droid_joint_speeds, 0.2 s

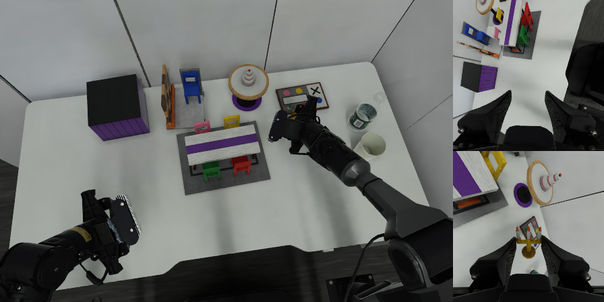R joints 15 103 -64 -43 15 -19, 466 -216 141, 71 1 -70, 67 -32 67, 47. L joints -16 59 -54 -8 63 66, 224 217 232, 38 -24 -90, -92 -24 -32, 65. Camera 109 12 860, 36 -4 -93, -12 -99 0

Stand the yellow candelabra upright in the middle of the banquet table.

[-0.02, 0.00, 0.10, -0.23, -0.69, 0.56, 0.59, 0.00, 0.00, 0.00, 0.00, 0.00, 0.00, 0.34]
